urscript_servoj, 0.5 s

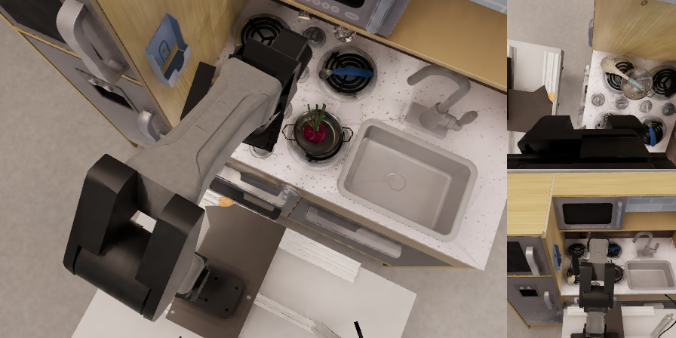R joints -5 91 64 -65 -12 -104, 271 -29 146, -2 20 -98, 99 15 2, 18. Camera 70 -100 813, 21 10 -97, 42 -91 0
servoj([-0.0805, 1.5928, 1.1159, -1.1281, -0.2065, -1.8106])
rq_move(193)

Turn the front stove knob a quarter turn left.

servoj([-0.0816, 1.6034, 1.1182, -1.1281, -0.1993, -1.8100])
rq_move(189)
